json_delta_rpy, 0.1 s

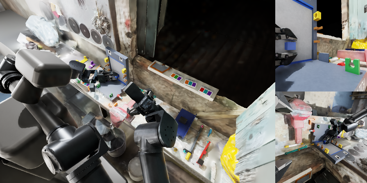R 334 -180 244, 32 73 -60, 92 -11 36, 107. L 483 145 81, 64 -77 0, 1 1 -100, 32. Camera 12 -461 824, 48 41 -77, 65 -76 0

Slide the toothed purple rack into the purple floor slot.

{"left": {"grip": 0.31}}
